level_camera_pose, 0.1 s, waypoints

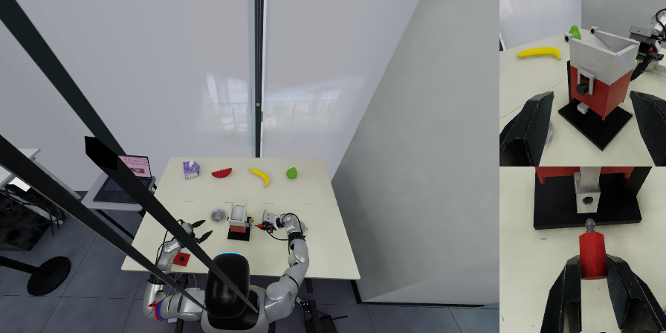R 43 945 425, -76 64 12, 15 -1 99, 18. L -216 815 369, 78 11 62, 62 -1 -78, 60. Camera 1005, -2 74 67, 100 3 0
R511736356424564512515499599018 L446704342578511562562499422060

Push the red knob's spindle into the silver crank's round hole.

R510735357424564512513497599000 L446704342578512562562499422060
